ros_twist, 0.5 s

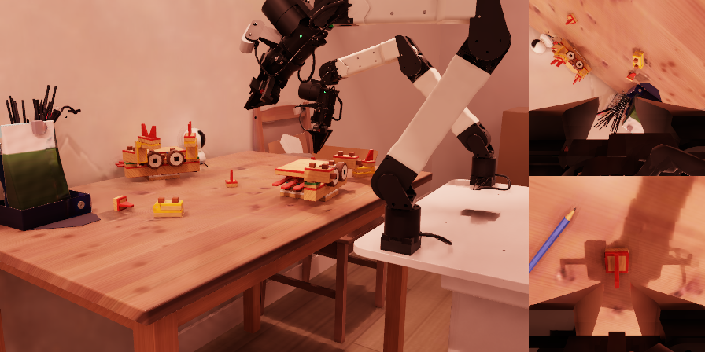R 489 -268 77, 16 5 -99, -28 96 0, 28. L 310 319 273, 76 -12 -64, -32 80 -52, 45. Camera -296 1139 334, 56 -80 -21, -82 -58 0

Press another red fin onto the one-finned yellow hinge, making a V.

right_twist: {linear: {x: 0.010, y: 0.004, z: -0.060}, angular: {x: 0.00, y: 0.01, z: 0.00}}
right_gripper: {position: 0.027}
left_twist: {linear: {x: 0.000, y: 0.000, z: 0.000}, angular: {x: 0.00, y: 0.00, z: 0.00}}
left_gripper: {position: 0.046}
